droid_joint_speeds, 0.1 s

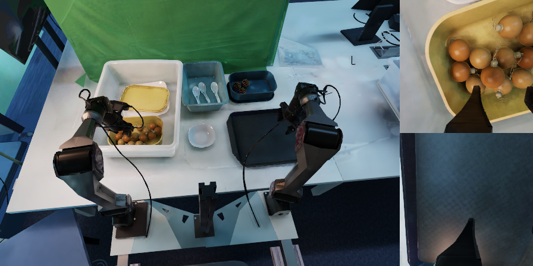R joints -18 96 -68 2 67 59, 296 -392 102, -2 0 -100, -98 -20 1, 68. L joints 6 92 -64 -5 60 27, 314 316 107, 11 -5 -99, -33 -94 1, 53. Camera -179 15 893, 51 -3 -86, -7 -100 -1

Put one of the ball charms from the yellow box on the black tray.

[0.00, 0.00, 0.00, 0.00, 0.00, 0.00, 0.32, 0.00, 0.25, 0.24, -0.03, -0.49, 0.05, 0.47]
